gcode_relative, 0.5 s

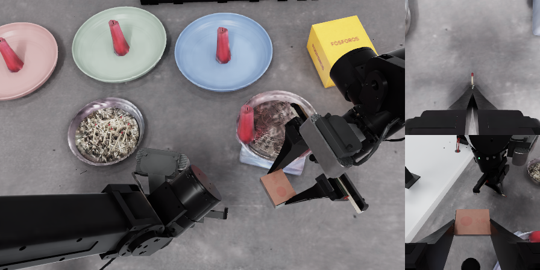R 214 -86 124, -32 70 -64, 91 41 -1, 48. L 232 77 12, 50 -7 -86, -14 -99 0, 0. Camera -6 -4 705, 46 6 -88, 1 -100 -6

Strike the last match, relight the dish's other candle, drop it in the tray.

T1 G91 G1 X0.0 Y0.0 Z0.0 A0.0 B0.0 C0.0 S41.3
T2 G91 G1 X-9.0 Y-3.1 Z34.7 A0.5 B0.9 C-8.1 S0.0
